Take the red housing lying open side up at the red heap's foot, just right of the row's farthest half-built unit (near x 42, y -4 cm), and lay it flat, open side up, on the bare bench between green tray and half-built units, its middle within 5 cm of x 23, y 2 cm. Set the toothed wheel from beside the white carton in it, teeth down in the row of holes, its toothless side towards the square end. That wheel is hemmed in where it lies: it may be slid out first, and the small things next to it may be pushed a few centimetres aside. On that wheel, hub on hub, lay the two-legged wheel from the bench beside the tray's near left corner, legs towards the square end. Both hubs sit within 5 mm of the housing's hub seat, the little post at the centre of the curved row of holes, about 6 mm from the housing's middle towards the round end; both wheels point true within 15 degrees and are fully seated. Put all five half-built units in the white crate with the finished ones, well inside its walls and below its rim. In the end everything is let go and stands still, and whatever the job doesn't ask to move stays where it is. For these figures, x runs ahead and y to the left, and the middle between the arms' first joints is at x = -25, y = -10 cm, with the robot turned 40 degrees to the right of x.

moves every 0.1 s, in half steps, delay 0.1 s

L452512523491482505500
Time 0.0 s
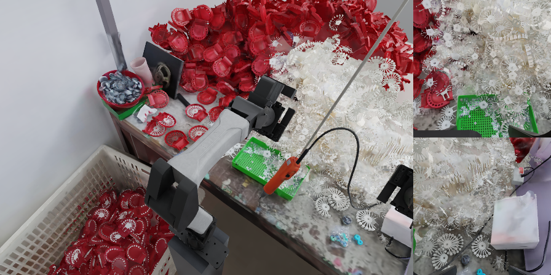C551 R624663324544569558580499440074 L547659383547566558577501437073

L407524546480464510500
L372536562471450514500
L369544567466448513500
L368554554466448511500
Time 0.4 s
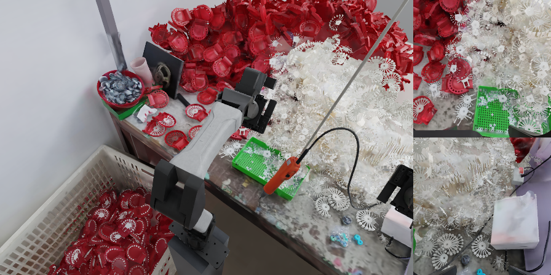C551 R624663324544569558580499440074 L531661390531574560589501454073

L367554544467448509500
L364556526466450505500
L362556517468450503500
L359560507468450503500
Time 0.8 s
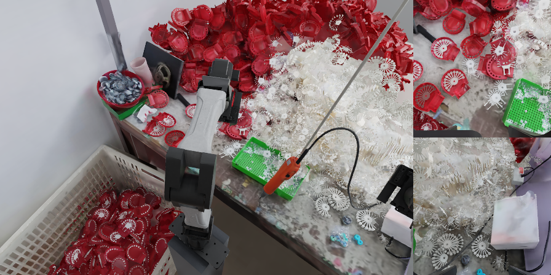C551 R624663324544569558580499440074 L507668398509584553598501483073

L362562502469450500500
L411546501477468500500
L460528496485484500500
L495514495491496498500
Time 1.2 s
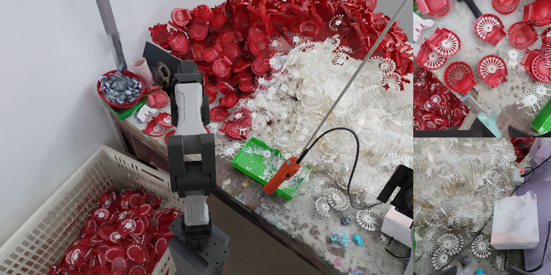C551 R624663324544569558580499440074 L486675399496590543600501508073

L501508498493498498500
L501510496493498498500
L503512495493498498500
L501514496493498498500
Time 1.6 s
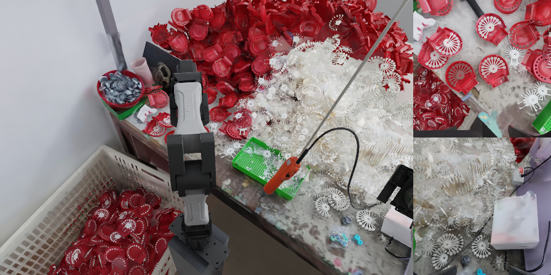C551 R624663324544569558580499440074 L486675399496591542600501508073

L501512498
L501506498
hold
hold
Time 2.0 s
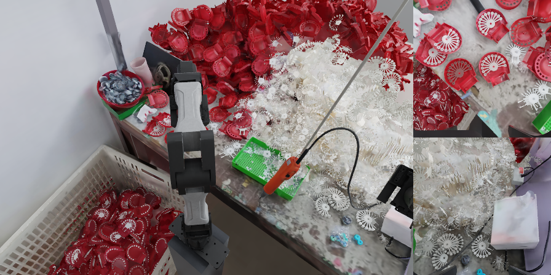C551 R624663324544569558580499440074 L486676398496592540600501509073

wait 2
L536540517504474501500
L570580537508446500500
L585616537504430499495
L571634524496422499495
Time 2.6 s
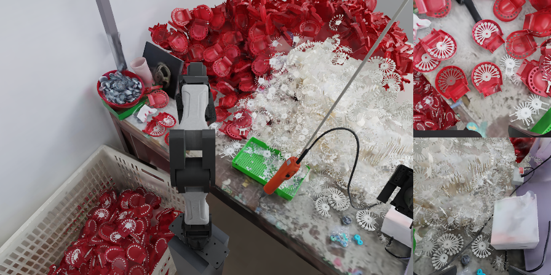C551 R624663324544569558580499440074 L494681404493589545598498520072

L527626524497436503500
L497610526501454504500
L482572511500472506500
L484542494497484505500
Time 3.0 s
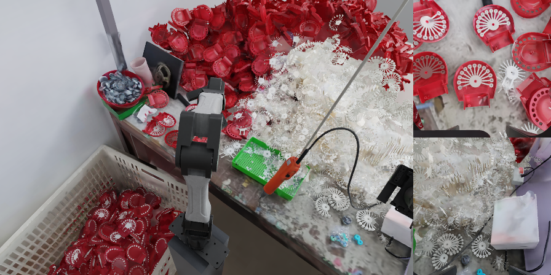C551 R624663324544569558580499440074 L502700411482589541589497545067

L487520489497492505500
L489514491499496504500
L489514491498498507500
L489514491498498507500
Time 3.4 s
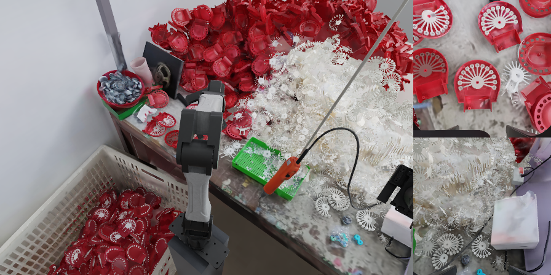C551 R624663324544569558580499440074 L501702411481590540587497548067

L491510490
L494508493
L497502497
hold
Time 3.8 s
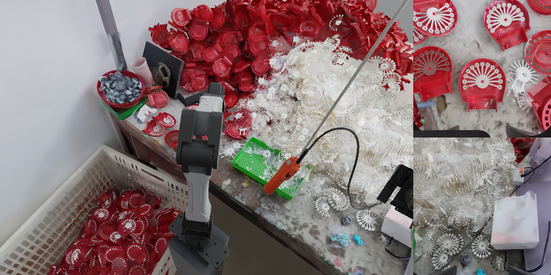C551 R624663324544569558580499440074 L500703410478589539587500549067

hold
hold
L498514507
L495526514501500498500
L495540514
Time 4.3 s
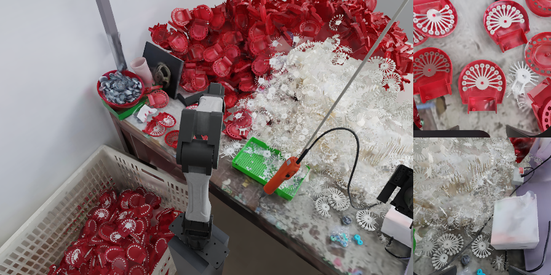C551 R624663324544569558580499440074 L500704411478589541587499549067

L492550508
L491546505
L491538505
L495526503
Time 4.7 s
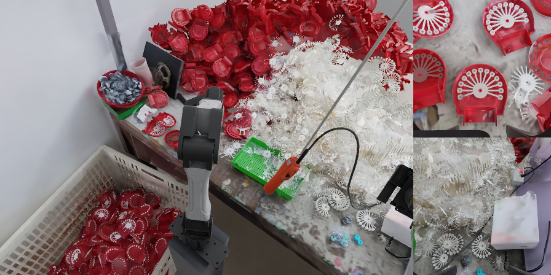C551 R624663324544569558580499440074 L499710413477588541586499550067

L497520503
L498514499
L498512499
L499510498
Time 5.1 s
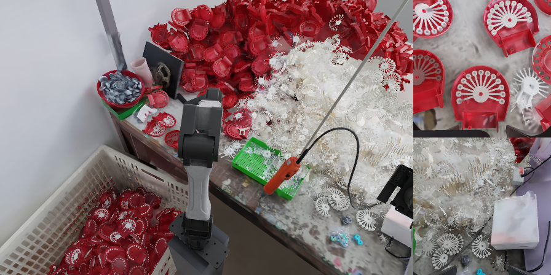C551 R624663324544569558580499440074 L498712414477588541586499551067

L499510498
L499510498
L499510498
L499508498
hold
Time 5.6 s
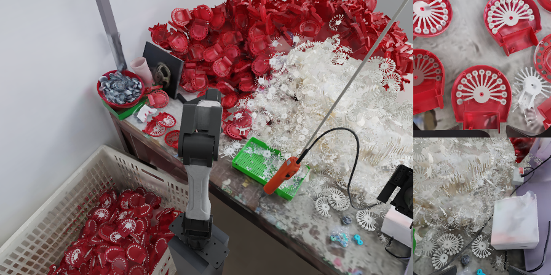C551 R624663324544569558580499440074 L498713414478589540587499550067

hold
hold
L501500502502500499473
L501502502502498499473
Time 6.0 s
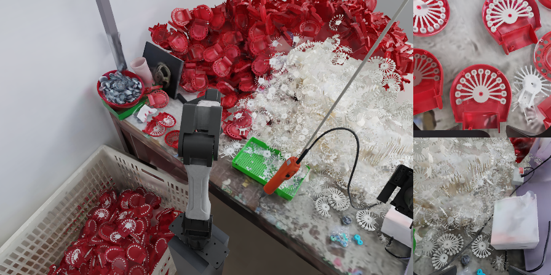C551 R624663324544569558580499440074 L498713414479589540587499549060

L499502498500498500486
L499502496500498500493
L499502496500498500493
L499502496500498500492
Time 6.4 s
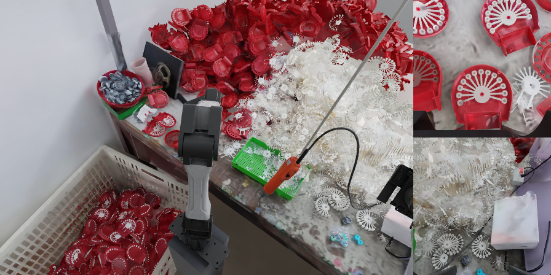C551 R624663324544569558580499440074 L498713414479589540587498549048

L499496498
L500488500502500499490
L501468504510500499490
L500448506514500498490
L501424512522500498490
L502398522530500496490
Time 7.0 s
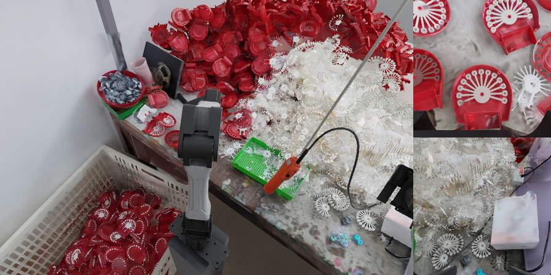C551 R624663324544569558580499440074 L498712414479589541587498549048

L503412518526500497490
L502438514518500497490
L502466508510500499490
L502474506508500498490
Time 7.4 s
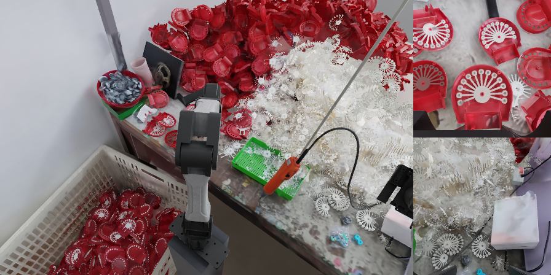C551 R624663324544569558580499440074 L499703416480585549587492548048

L500474506508500498490
L502474506508500498490
L502474506508500500490
L502478506
L501488504
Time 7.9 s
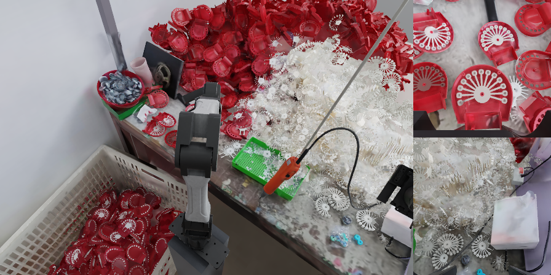C551 R624663324544569558580499440074 L498701416480584551587491548048

L501496504
hold
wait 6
L447490473484494502490
L396484443468488503490
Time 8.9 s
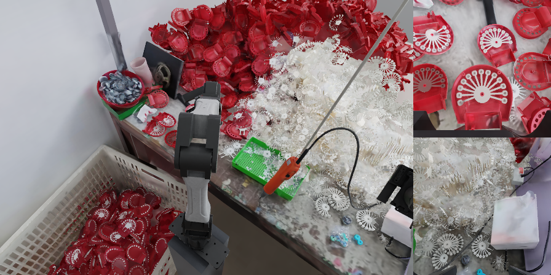C551 R624663324544569558580499440074 L498700415480584551587491549048

L352480434476484502490
L340474452496486501490
L345482447502492499490
L351502433498496499490
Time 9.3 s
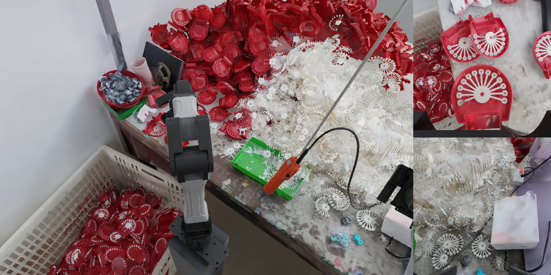C551 R624663324544569558580499440074 L473697406473588538579498562048

L360546428493498496490
L369578430493500496490
L382612432492502494490
L392644432487502491490
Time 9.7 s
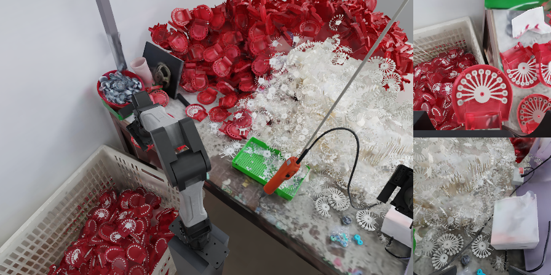C551 R624663324544569558580499440074 L445700397466586538572497570048

L428680441481504484490
L458698451481506482490
L484710465480506480490
L496712468480506479490
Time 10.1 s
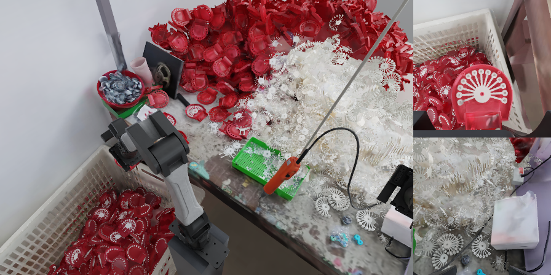C551 R624663324544569558580499440074 L428726391466587534569499573048

L495712466482502480490
L488706470485500481490
L474696482488500487490
L468692490491500488490
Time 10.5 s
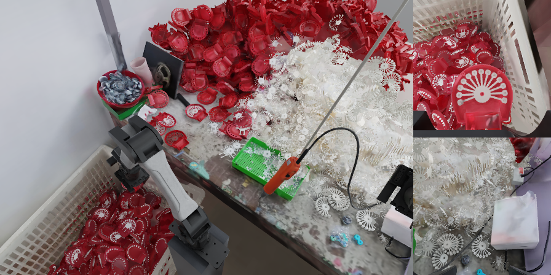C551 R624663324544569558580499440074 L426761386473593525568500573048

L472690489491500490490
L477688485491500490490
L490670484494500491490
L496652486496502493490
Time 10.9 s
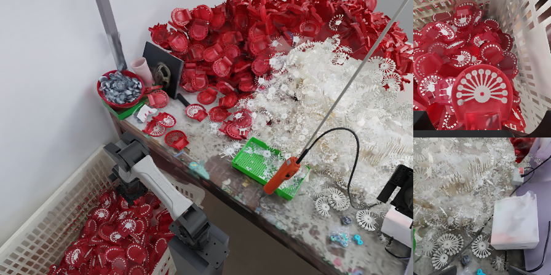C551 R624663324544569558580499440074 L420791386477595520567500575048

L503624489
L506604492
L510580491
L511566489
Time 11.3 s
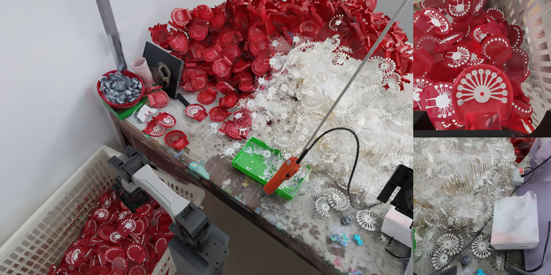C551 R624663324544569558580499440074 L419810385477596519566501575048

L513546488
L513534486
L515526486
L515524486
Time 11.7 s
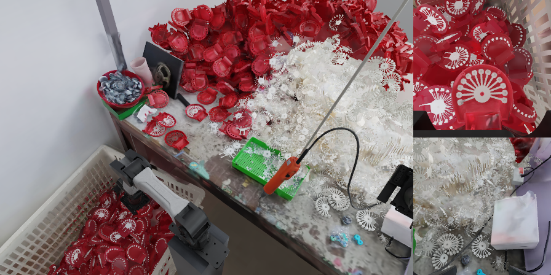C551 R624663324544569558580499440074 L418814386477595519567501575048

L516524483498502494514
L516524483498502494513
L516520483498500494510
L513514488
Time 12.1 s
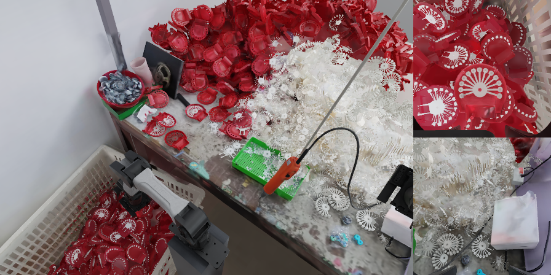C551 R624663324544569558580499440074 L419816385478596519567500574062

L505506497
hold
hold
hold
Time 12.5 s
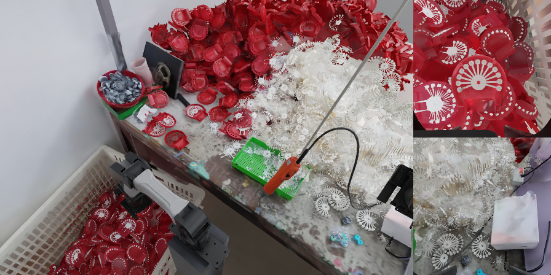C551 R624663324544569558580499440074 L420817384479596519567499574061

hold
L492482508501500504500
L480462518503500505500
L472446526506500507500
L462428535507500511500
L457430539509500510500
L460442536507500511500
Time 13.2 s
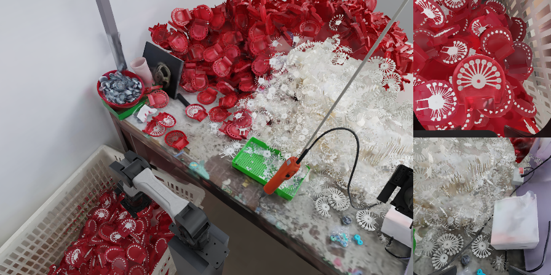C551 R624663324544569558580499440074 L420814384479596520567499574061

L472458526506500507500
L483470515
L485472514
L485472514
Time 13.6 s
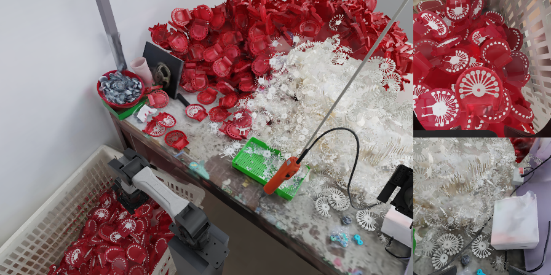C551 R624663324544569558580499440074 L417811387477595521567499574061

L485474514
L487478512
L491488506
hold
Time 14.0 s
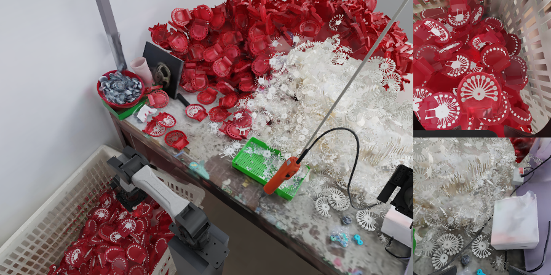C551 R624663324544569558580499440074 L415808389476594523567499574061

L505504497
L505504497
L505504497
L503504497
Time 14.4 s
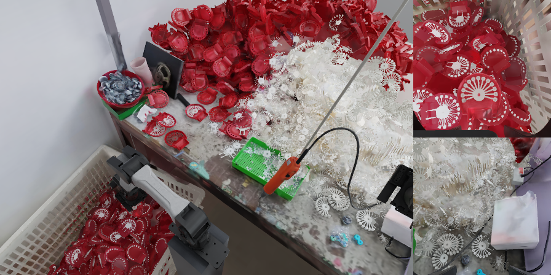C551 R624663324544569558580499440074 L415808389476594523567499574061

L503504497
L503504497
L501504498
L501504498
hold
L491458511503500503500
L480412524506500507500
L491352527506500509500
L493308535509500512500
L509288527509500510500
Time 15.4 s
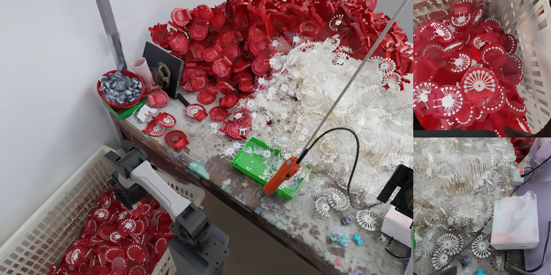C551 R624663324544569558580499440074 L416795387476594523567499574061

L532294520506500507500
L554306508
L558312501
L556312499502498501500
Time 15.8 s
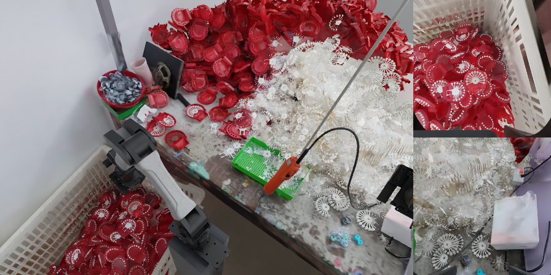C551 R624663324544569558580499440074 L422760389474593526568499573061

L549306503
L554310508505496505500
L563318510503496505500
L589344522503496505500
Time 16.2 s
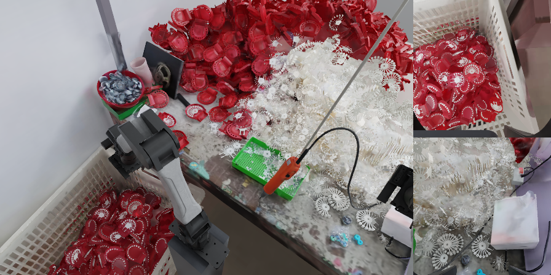C551 R624663324544569558580499440074 L431727387475593526569498572061

L603360536506496507500
L614372552508494508500
L618374559513492509500
L627398565513488509500
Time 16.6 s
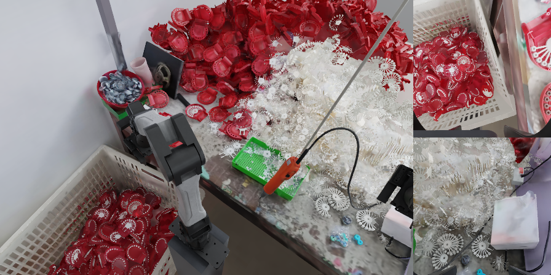C551 R624663324544569558580499440074 L451705390476594526572500569061

L639422568513486509500
L632464566512484507508
L619492563512484505508
L562526554507482504500
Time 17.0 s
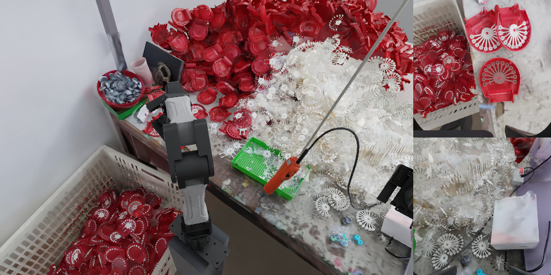C551 R624663324544569558580499440074 L475696399474592530574499567066

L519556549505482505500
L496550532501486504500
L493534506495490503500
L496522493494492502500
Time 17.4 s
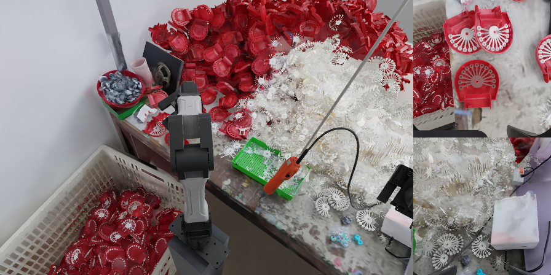C551 R624663324544569558580499440074 L481700407471590534571496571069

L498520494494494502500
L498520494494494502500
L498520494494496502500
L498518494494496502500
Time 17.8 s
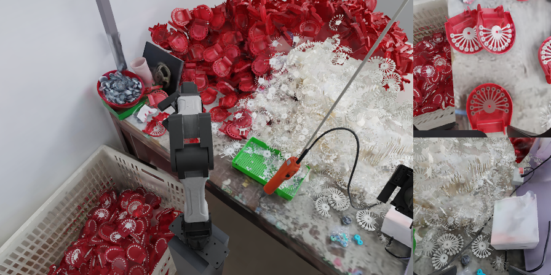C551 R624663324544569558580499440074 L480701407470590533570497572069

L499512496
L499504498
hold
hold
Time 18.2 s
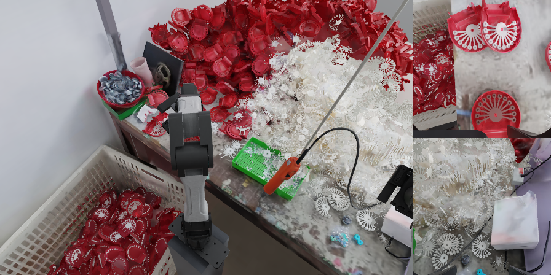C551 R624663324544569558580499440074 L480703406469590530568499573069

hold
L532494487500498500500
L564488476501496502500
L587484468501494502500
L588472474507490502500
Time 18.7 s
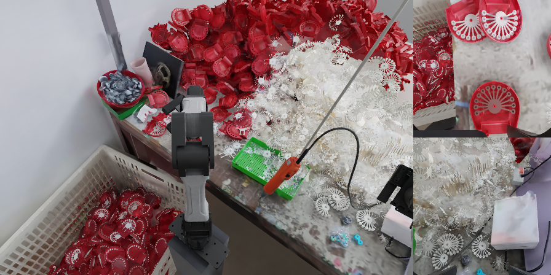C551 R624663324544569558580499440074 L486704403468591527568502573069

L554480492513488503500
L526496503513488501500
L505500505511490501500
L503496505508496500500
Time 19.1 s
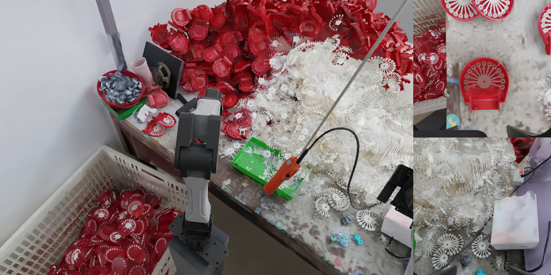C551 R624663324544569558580499440074 L495705401466590527566503575069

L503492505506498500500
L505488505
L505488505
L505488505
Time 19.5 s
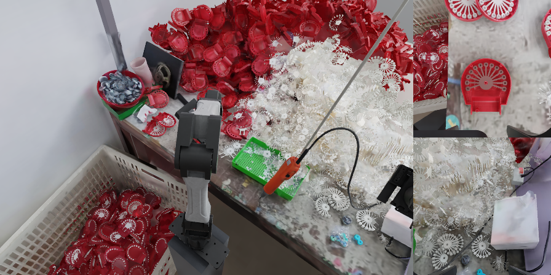C551 R624663324544569558580499440074 L494705401465590527564502577069

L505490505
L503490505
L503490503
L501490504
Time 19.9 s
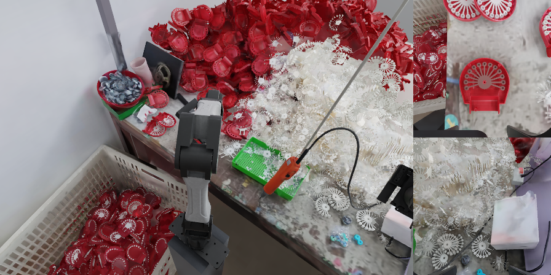C551 R624663324544569558580499440074 L495705401465590527564502577069

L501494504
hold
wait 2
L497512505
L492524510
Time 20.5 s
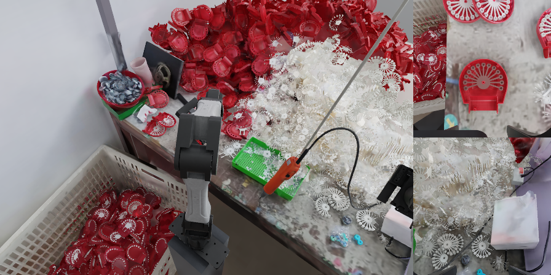C551 R624663324544569558580499440074 L495704402465589529564500577069

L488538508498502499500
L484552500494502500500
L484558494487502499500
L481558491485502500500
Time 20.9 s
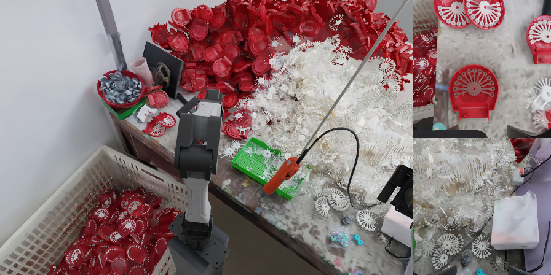C551 R624663324544569558580499440074 L495706406466587535565495576069

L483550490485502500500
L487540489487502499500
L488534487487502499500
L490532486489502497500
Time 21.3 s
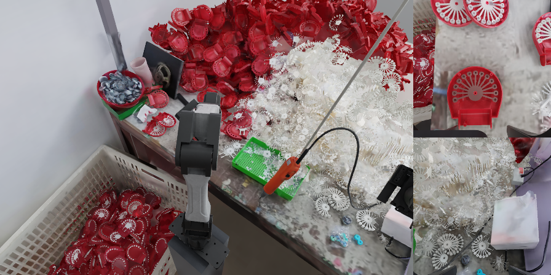C551 R624663324544569558580499440074 L494709406465587534565496576069

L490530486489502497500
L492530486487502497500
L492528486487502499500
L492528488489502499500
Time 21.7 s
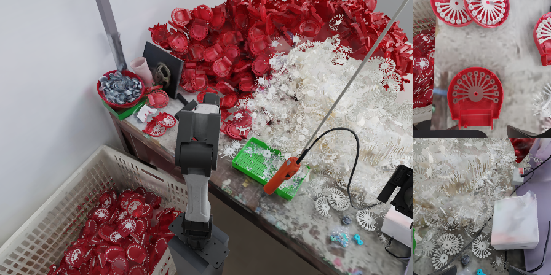C551 R624663324544569558580499440074 L494710406466588534565496576069

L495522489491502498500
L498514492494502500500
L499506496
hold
